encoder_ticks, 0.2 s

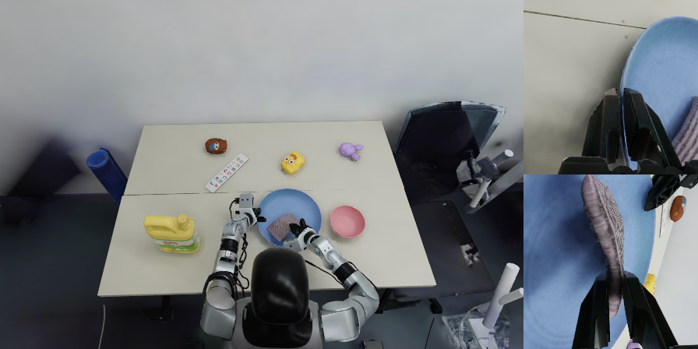R joints -39 -41 40 3 -44 0 31, 353 -61 57, 62 49 -60, 50 34 80, 10. L joints -54 10 0 40 -33 43 0, 429 69 31, 69 -35 -64, -12 -92 37, 4. Camera -103 40 1098, 55 2 -84, 5 -100 1
1606,1587,2505,2078,1552,2049,2399,10,1434,2159,2049,2503,1670,2534,2051,4

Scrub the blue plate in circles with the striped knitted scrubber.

1622,1543,2485,2088,1579,2009,2382,0,1434,2159,2049,2503,1670,2534,2051,0
